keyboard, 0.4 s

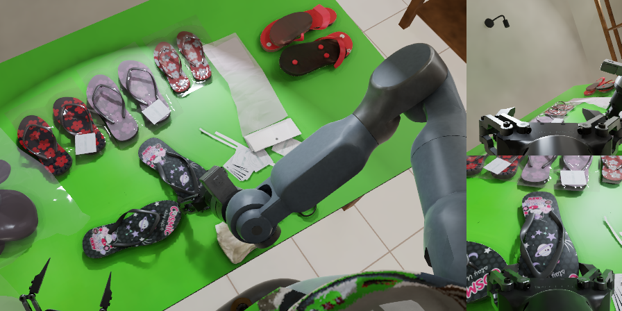R -98 953 309, -45 77 45, 71 1 70, 92. L -265 734 93, 19 2 98, 92 35 -19, 103. Camera 958, 0 93 38, 100 0 0

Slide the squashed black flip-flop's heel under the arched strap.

R> a2 r3 x48
